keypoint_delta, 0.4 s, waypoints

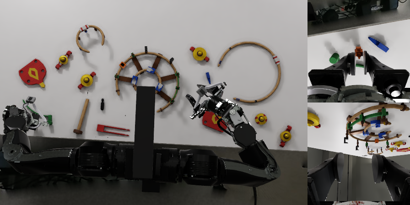R 149 1401 253, -57 59 58, -71 0 -70, 50. L -482 1529 152, 1 100 -1, -98 1 22, 15. Camera 1560, 0 99 15, 100 0 0

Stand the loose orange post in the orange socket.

R500500500503500503496500496 L499431500515500496485501503
